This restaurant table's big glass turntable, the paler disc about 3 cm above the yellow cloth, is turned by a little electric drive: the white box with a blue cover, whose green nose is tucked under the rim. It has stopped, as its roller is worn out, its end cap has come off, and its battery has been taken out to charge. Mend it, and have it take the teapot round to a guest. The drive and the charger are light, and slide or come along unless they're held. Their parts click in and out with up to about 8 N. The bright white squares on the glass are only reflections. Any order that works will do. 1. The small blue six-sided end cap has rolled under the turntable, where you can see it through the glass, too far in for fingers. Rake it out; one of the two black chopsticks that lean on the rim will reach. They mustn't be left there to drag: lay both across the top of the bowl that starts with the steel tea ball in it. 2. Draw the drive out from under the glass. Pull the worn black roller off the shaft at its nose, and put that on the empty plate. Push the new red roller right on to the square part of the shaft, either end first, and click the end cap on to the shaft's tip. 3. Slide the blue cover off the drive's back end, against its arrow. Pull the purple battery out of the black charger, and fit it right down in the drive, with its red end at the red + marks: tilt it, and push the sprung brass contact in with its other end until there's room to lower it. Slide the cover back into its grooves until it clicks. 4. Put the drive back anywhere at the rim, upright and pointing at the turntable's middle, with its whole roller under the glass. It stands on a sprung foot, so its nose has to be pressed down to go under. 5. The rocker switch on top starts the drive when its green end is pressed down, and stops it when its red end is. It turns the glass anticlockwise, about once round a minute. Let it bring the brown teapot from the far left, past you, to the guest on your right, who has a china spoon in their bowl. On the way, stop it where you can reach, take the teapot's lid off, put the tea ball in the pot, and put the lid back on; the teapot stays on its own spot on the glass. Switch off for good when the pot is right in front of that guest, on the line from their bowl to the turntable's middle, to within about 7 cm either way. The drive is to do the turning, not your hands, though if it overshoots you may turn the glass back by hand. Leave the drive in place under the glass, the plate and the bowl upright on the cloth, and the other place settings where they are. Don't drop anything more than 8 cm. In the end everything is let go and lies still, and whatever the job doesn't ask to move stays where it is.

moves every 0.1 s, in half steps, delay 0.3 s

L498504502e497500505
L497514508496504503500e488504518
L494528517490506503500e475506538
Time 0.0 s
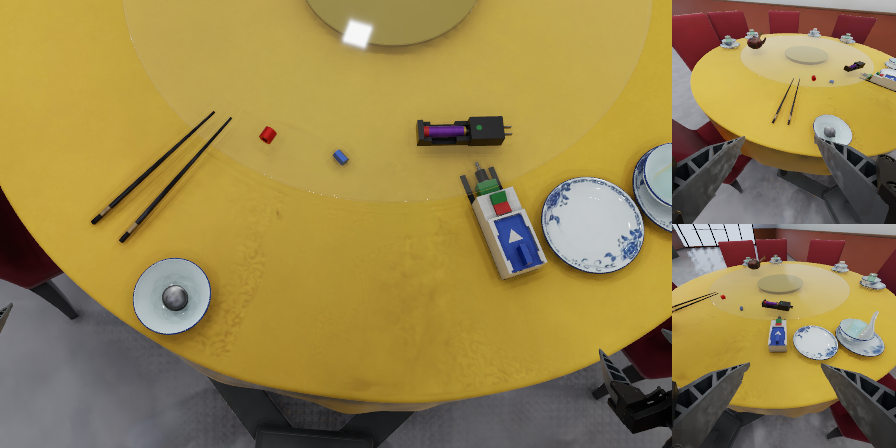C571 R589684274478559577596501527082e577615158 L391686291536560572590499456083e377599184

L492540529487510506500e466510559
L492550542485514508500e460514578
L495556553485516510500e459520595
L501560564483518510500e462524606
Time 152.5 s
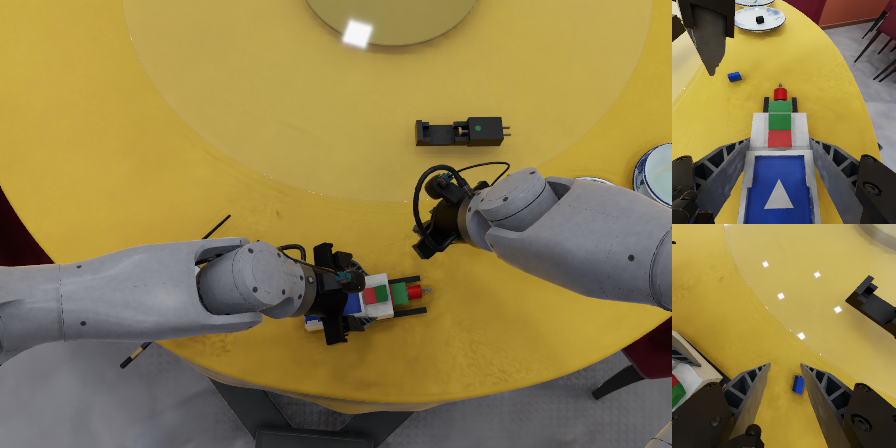C571 R535721325470590532576502565034e584602265 L513727296564576509515500401062e402646274

R510504497500508498500e505504495
hold
hold
hold
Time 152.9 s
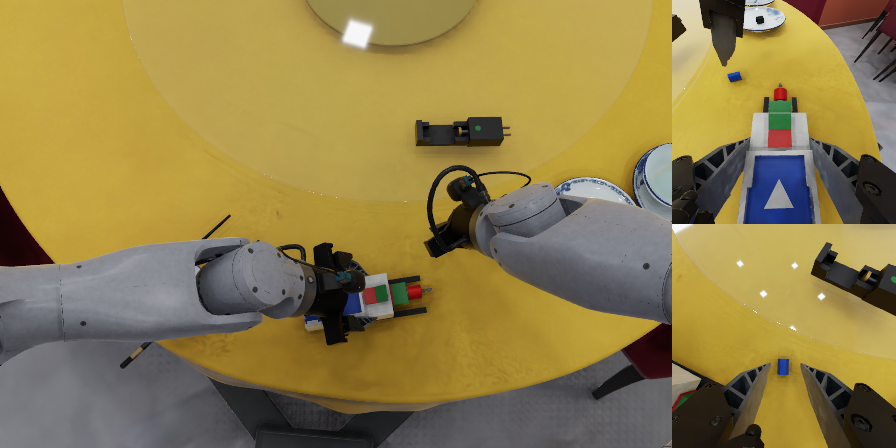C571 R543723324480591536587500549034e587604262 L513727296564576509515500401062e402646274

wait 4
R500520498e495512507
R497556492e484534518
R498568488e481542521
R498542488e489526512
R500514498
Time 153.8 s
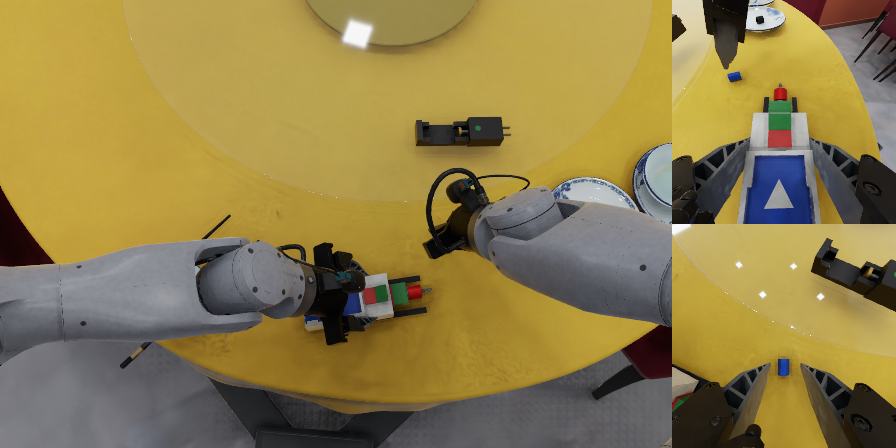C571 R542726324480591537587500549034e586606263 L513727296564576509515500401062e402646274

R503500504
hold
hold
hold
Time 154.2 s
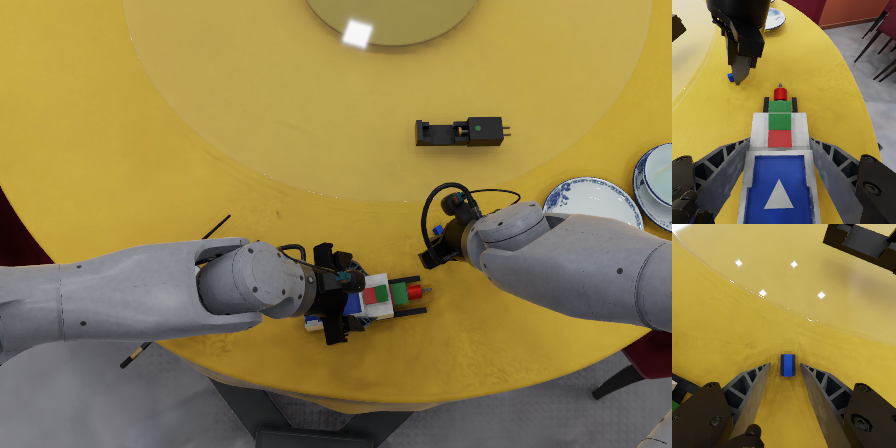C571 R542733323480591536587500549034e584610265 L513727296564576509515500401062e402646274

R502500502500500500473
R502500502500500500473
R500500500500500500484
R500500500500500500491
R500500500500500500491
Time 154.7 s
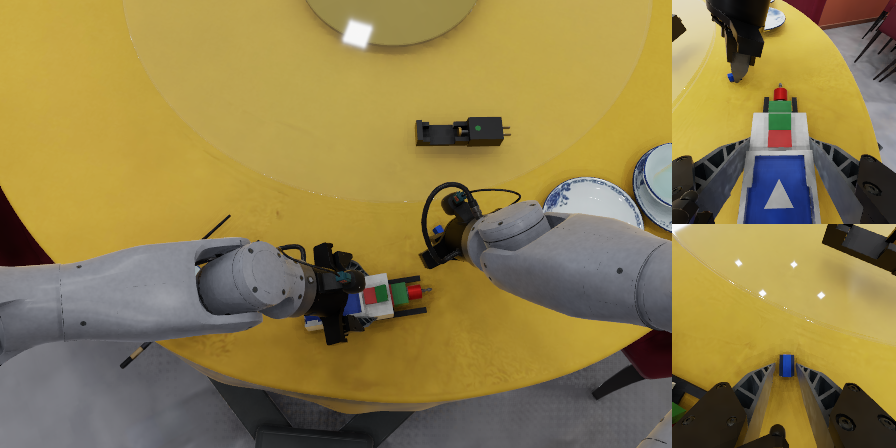C571 R542733323480591536587500549020e584610265 L513727296564576509515500401062e402646274

R500500500500500500491
R500488500
R500476500
R500474502
R500474502
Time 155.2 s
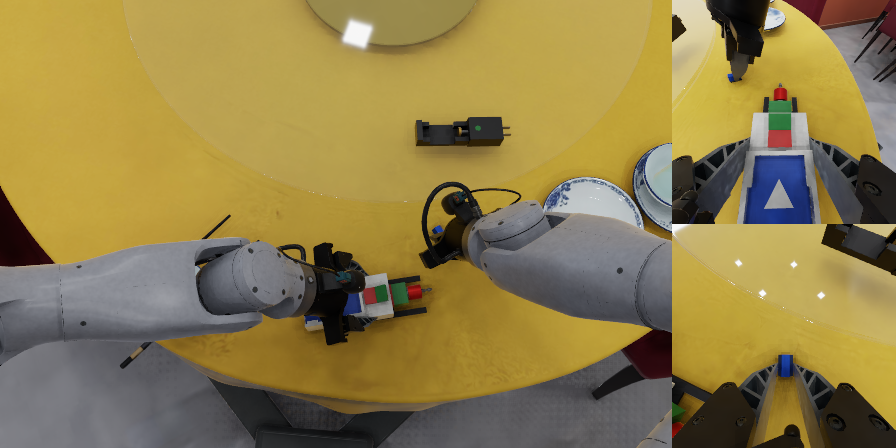C571 R542733323480591536587500549016e584610265 L513727296564576509515500401062e402646274

R500472500
R498474500
R500474502
R500472500
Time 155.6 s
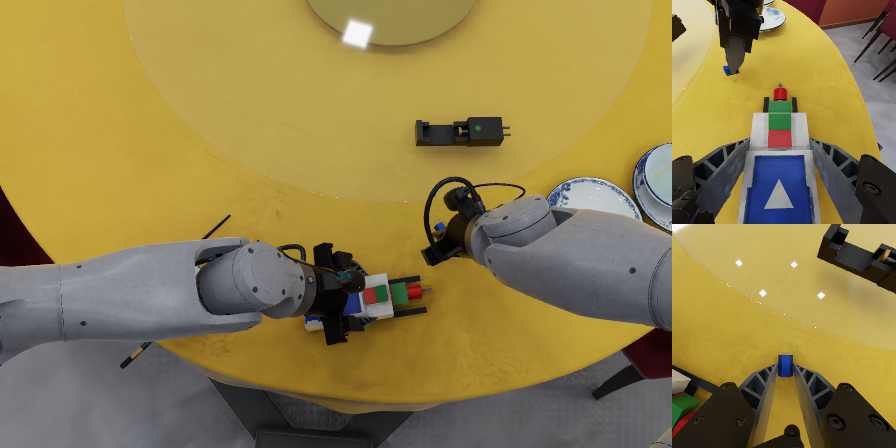C571 R542728323480591536587500549016e586607263 L513727296564576509515500401062e402646274

R500474502
R500486502
hold
hold
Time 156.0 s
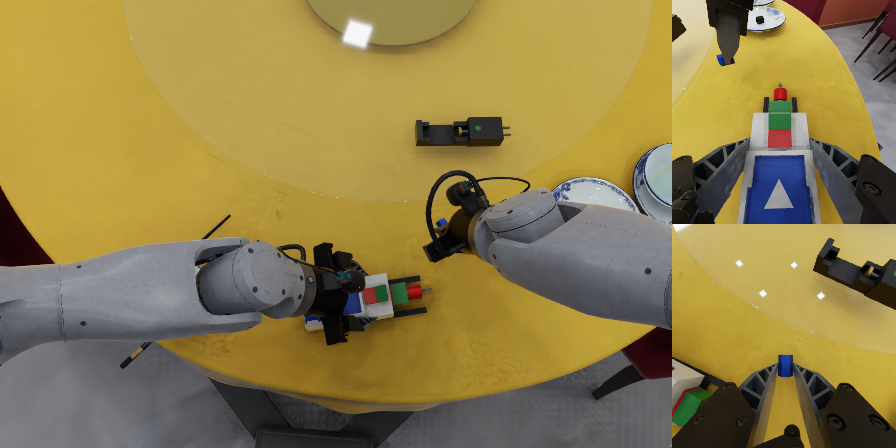C571 R542723323480591536587500549016e587604261 L513727296564576509515500401062e402646274

hold
R498500500500498500490e500500500
R492496503504490501490e500500500
R483494506508478503490e498498502
R477492507510470503490e498498502
